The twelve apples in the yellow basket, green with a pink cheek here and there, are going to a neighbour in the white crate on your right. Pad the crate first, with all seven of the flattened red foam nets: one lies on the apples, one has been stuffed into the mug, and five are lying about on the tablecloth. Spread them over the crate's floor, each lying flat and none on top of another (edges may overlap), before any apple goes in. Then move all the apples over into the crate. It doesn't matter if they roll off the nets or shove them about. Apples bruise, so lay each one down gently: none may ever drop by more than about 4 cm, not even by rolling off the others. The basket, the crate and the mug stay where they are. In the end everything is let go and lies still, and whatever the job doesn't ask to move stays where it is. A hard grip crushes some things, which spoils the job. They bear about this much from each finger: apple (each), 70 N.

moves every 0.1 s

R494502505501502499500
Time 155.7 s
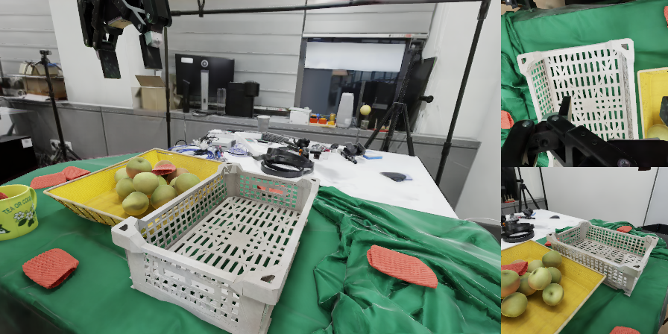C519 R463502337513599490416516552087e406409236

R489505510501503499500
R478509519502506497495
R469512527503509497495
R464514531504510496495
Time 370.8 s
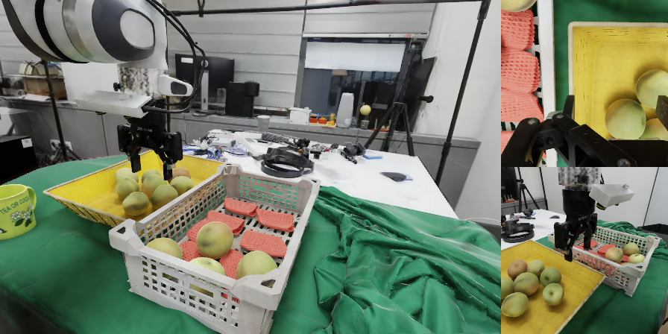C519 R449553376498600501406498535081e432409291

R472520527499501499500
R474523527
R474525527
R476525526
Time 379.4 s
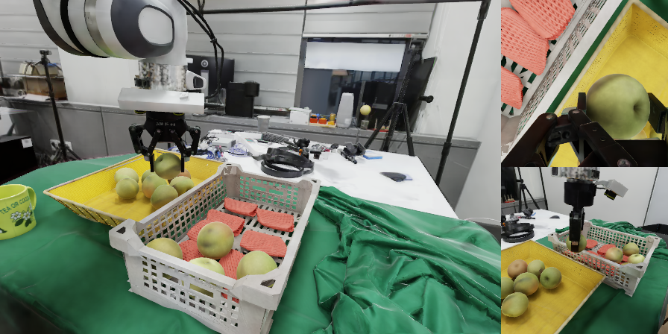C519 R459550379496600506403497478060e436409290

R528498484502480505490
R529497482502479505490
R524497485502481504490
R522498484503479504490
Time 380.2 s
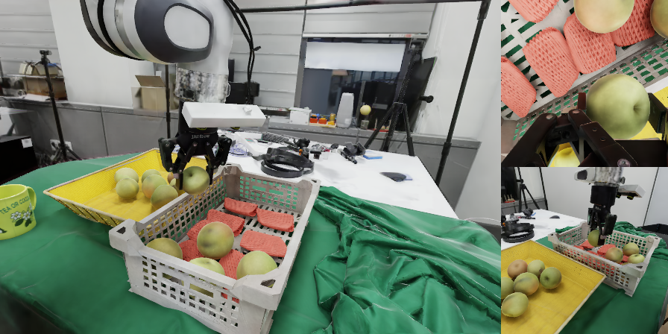C519 R475553366489599505421495439060e441409287

R507539492504478505490
R504535501504484504490
R502534505504489504490
R500530508504491503490
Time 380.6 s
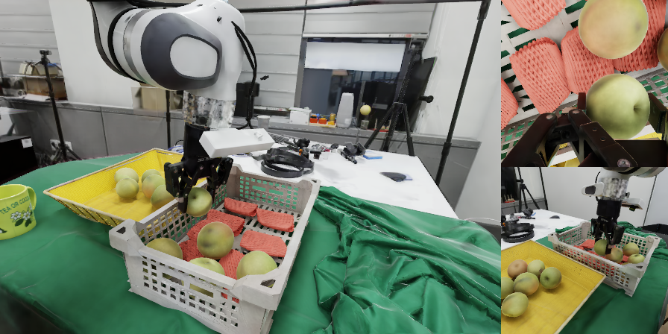C519 R477562361486599504432494427060e446412290

R500526509504493503490
R500523510504495503490
R500520510503497503490
R500518510503498502490
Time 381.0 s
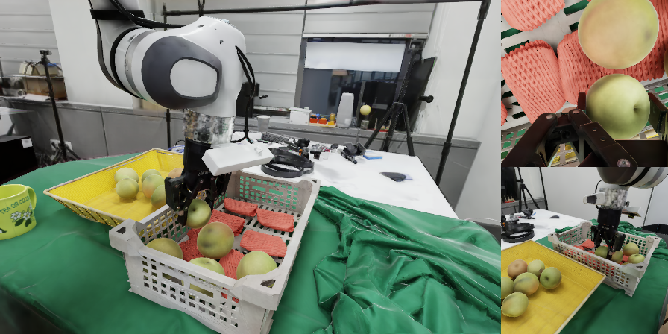C519 R476568360485599504434493425060e450414293

R500516511503498502490
R500514511503498502490
R500514511503498502490
R501514511503499502490
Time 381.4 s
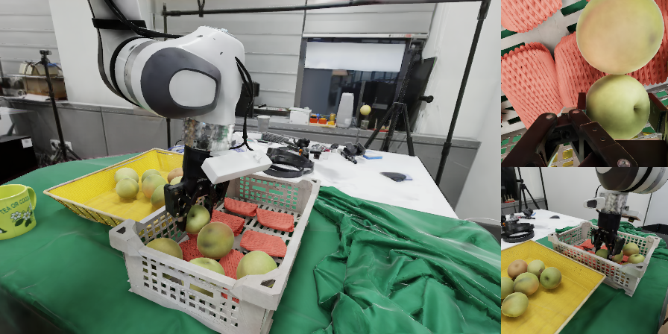C519 R476571360485599504435493425060e451416295

R501512512503499502490
R501510512503499502490
R502508512503498502490
R502506512503498502490
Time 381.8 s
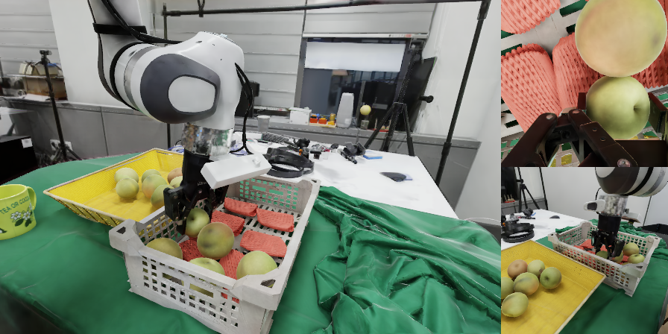C519 R476573360485599504435493425060e453416296

R502505512503499502490
R502505512503499502490
R502505511503499502490
R501504508
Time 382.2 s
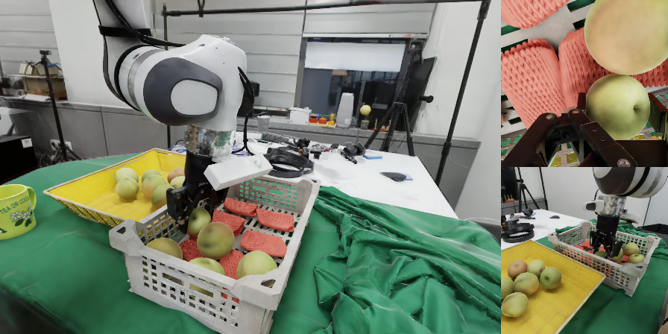C519 R476573362484599506436494424060e454417296

R500503505
R500501502
hold
hold
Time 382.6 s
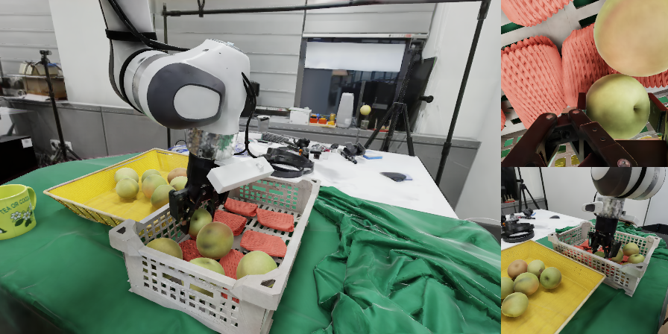C519 R476574363483598507436494423060e455418297

R499498499
R499498499
R499499498
R500499498
R500499498
R500499498
R500499498
R500499498499500499514
R500499498499500499511
R500499498499500499511
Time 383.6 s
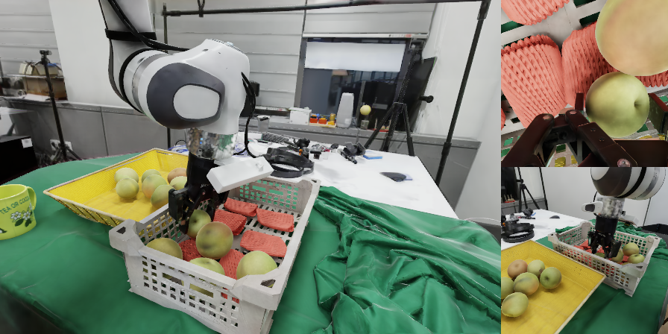C519 R476574363483598507436494423068e455418297

R500499498499500499506
R500499498
R500499498
R500499498
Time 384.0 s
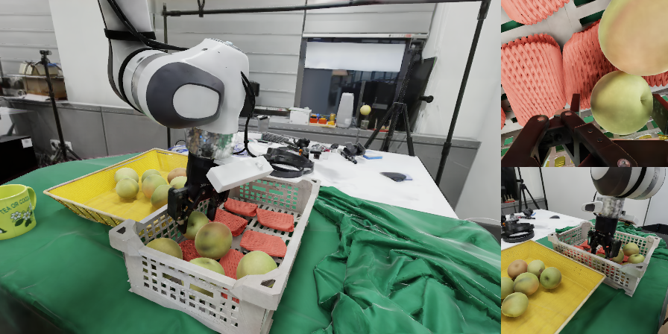C519 R476574363483598507436495423071e455418297

hold
hold
hold
hold
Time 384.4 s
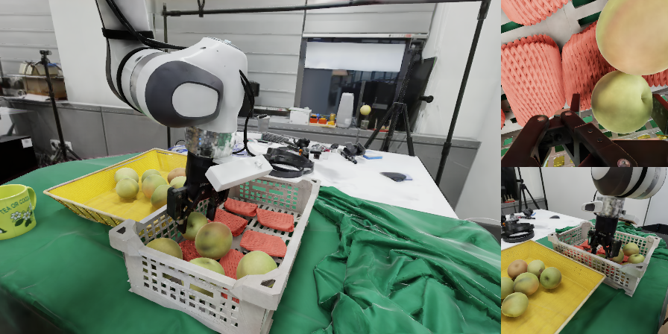C519 R476574363484599506436495423071e454418297

R500487500
R500474500
R496452504499504499500
R492434507498508498500
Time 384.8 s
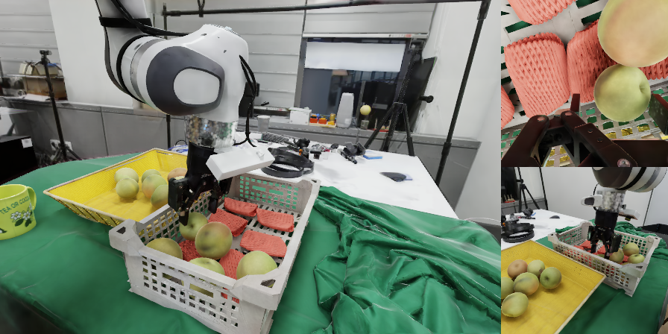C519 R477567364485599507434495425071e450415294

R482438515497509498508
R473449521497509497508
R468463526497509497507
R474480520497507499500
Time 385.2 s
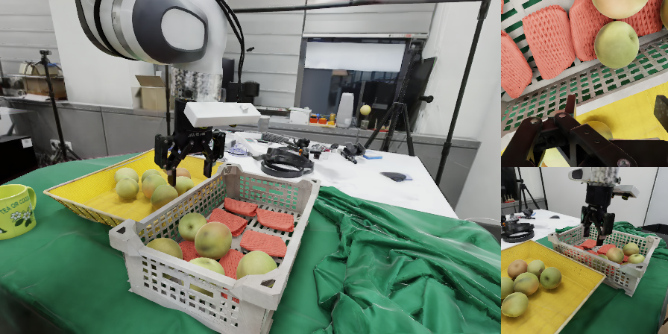C519 R471551371491599506427498432079e440409288

R475491523497506500500
R476496528497506500500
R473498535497506500500
R476501532497504501500
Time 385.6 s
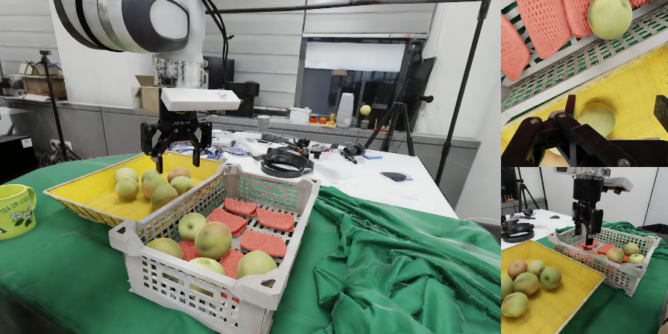C519 R463548377494600506423499437079e437409288

R475506535497505501506
R475511538497506501506
R472514542497506501505
R477514536497505501500
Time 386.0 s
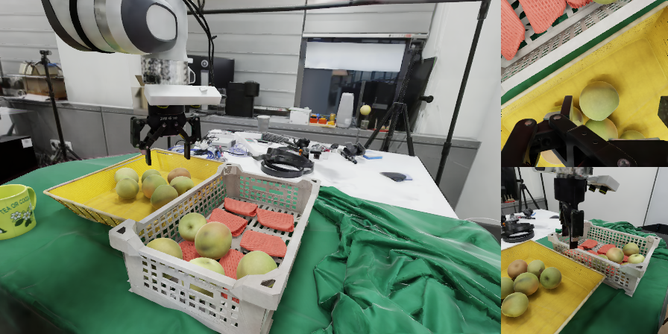C519 R456548386497600505419500441085e437411293

R479523534496506501500
R483528531496507501500
R485532529496507500500
R487532527496507500500
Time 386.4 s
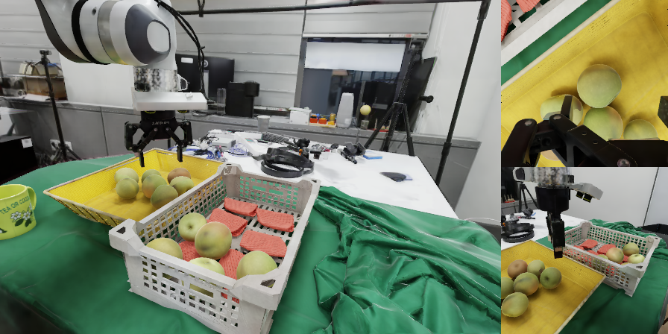C519 R449553393499600503415500447085e438414300

R491527523497505500500
R495525518498504501500
R499524514498503501500
R501522511499503501500
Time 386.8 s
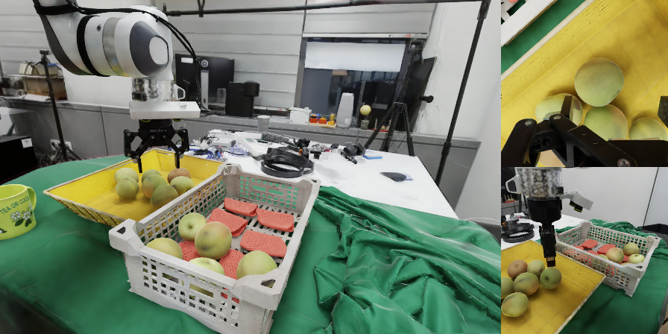C519 R447558396499600501413500450085e438418305

R501521511499503500500
R500521511
R500520511
R499520510500502501500
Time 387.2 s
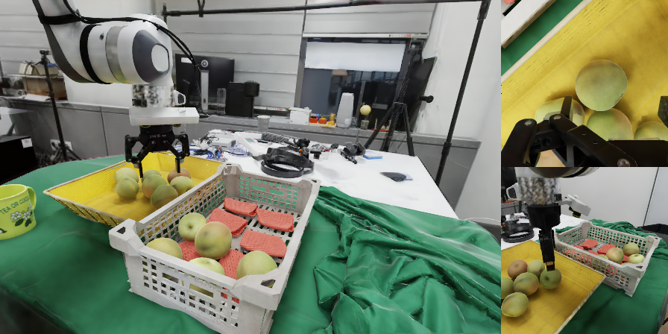C519 R447561396500600500412500452085e439419308

R500519510
R500516509
R501514509
R501511509
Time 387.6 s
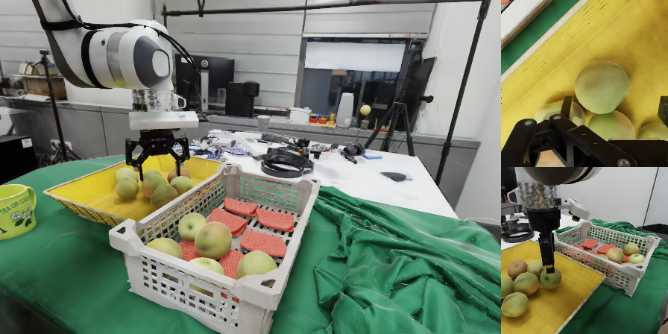C519 R447563397500600500412500453085e439420309

R501510509
R500510509
R500510508
R500510507
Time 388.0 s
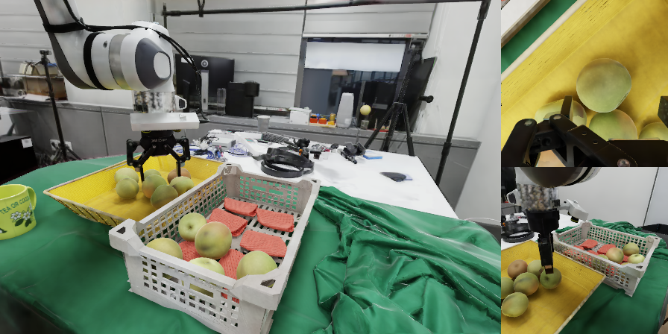C519 R447564398500600500411500454085e439421310

R500508505
R500504503
hold
R501498500
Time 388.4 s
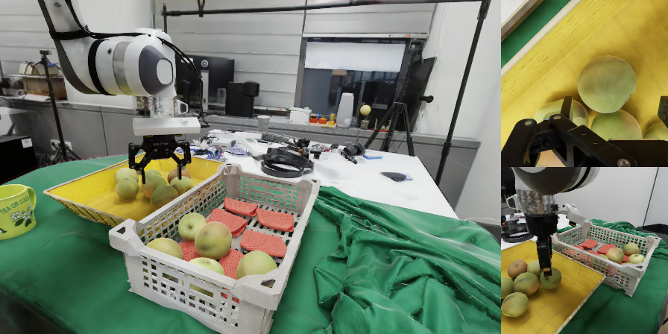C519 R447567399499600500411499454085e440423312

R500497499
R500497498
R500498498
R500498498
R500498498
R500498498
R500498498
R500498498
R502507497
R503516496
R503524496
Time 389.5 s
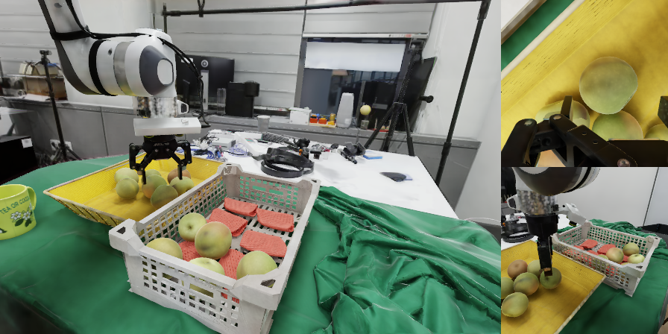C519 R448567399500600500412500453085e441423312

R501528498
R500529500
R499524502
R499521503
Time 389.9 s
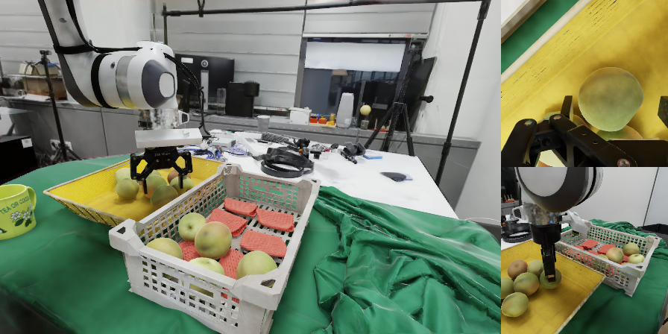C519 R448573397499600500412499453085e442426315

R499517504
R499516505
R499517505
R500517505
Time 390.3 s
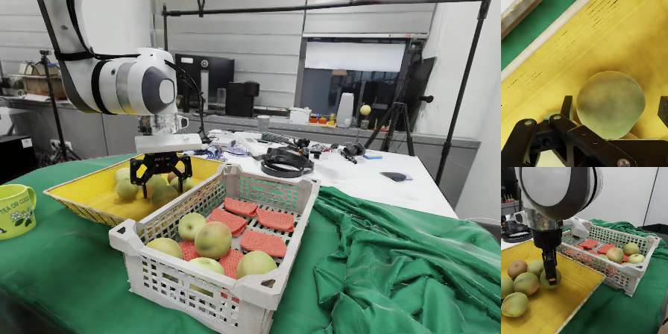C519 R448576397499600500412499452085e442427316

R500517506
R500514506
R500511506
R500509506
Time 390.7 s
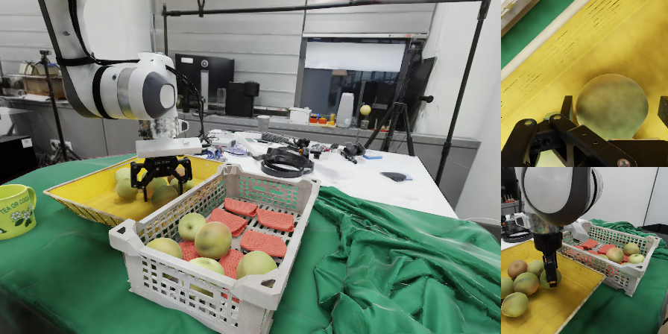C519 R448578397499600500412499452085e442428318

R500508506
R500508506
R500507505
R500506503
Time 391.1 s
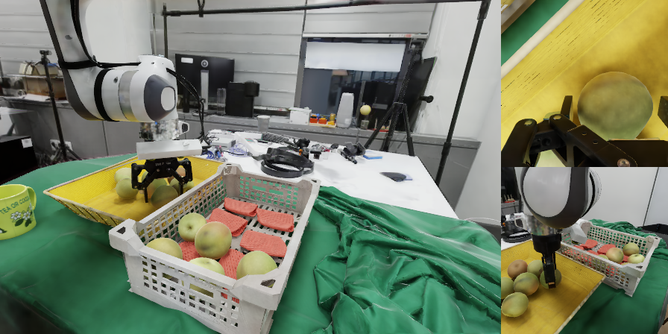C519 R448579398499600500412499453085e442429319

R500503502
hold
hold
hold
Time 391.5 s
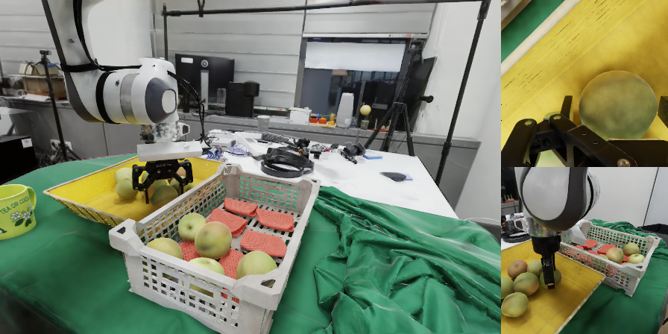C519 R448580399499600500411499454085e443430319

hold
R500499499
R500499498
R500499498
R500499498
R500499498
R500499498
R500499498499500499460
R500499498499500499460
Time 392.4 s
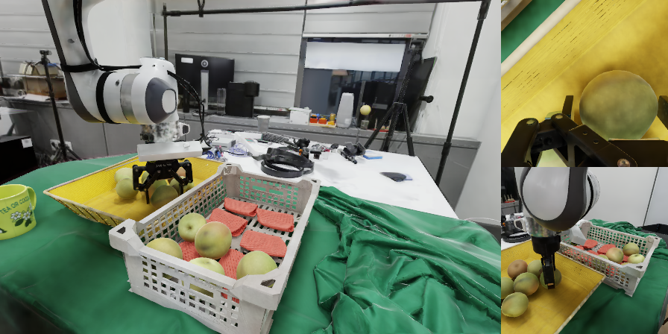C519 R448580399500600500411500453078e443430319

R500499499499500500460
R499498499499500500460
R500498499499500500460
R500498499499500500460
